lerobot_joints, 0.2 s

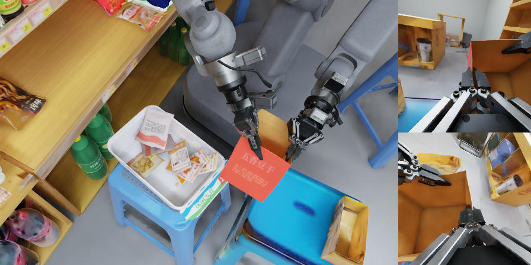R joints -35 84 -26 90 -35 -20 -45, 408 282 251, 26 74 -62, 79 20 57, 2. L joints 101 -72 -29 -100 -23 -31 -8, 368 337 219, 99 14 -8, 15 -98 13, 5. Camera 762 372 960, -38 -30 -88, -64 77 2
{"right_j1.pos": -35.0, "right_j2.pos": 84.4, "right_j3.pos": -26.3, "right_j4.pos": 90.3, "right_j5.pos": -34.5, "right_j6.pos": -20.2, "right_j7.pos": -44.6, "right_grip.pos": 2, "left_j1.pos": 101.3, "left_j2.pos": -72.3, "left_j3.pos": -29.1, "left_j4.pos": -99.7, "left_j5.pos": -22.9, "left_j6.pos": -30.7, "left_j7.pos": -7.8, "left_grip.pos": 5}

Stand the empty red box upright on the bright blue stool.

{"right_j1.pos": -35.0, "right_j2.pos": 84.4, "right_j3.pos": -26.3, "right_j4.pos": 90.3, "right_j5.pos": -34.5, "right_j6.pos": -20.2, "right_j7.pos": -44.6, "right_grip.pos": 0, "left_j1.pos": 101.3, "left_j2.pos": -72.3, "left_j3.pos": -29.1, "left_j4.pos": -99.7, "left_j5.pos": -22.9, "left_j6.pos": -30.7, "left_j7.pos": -7.8, "left_grip.pos": 0}
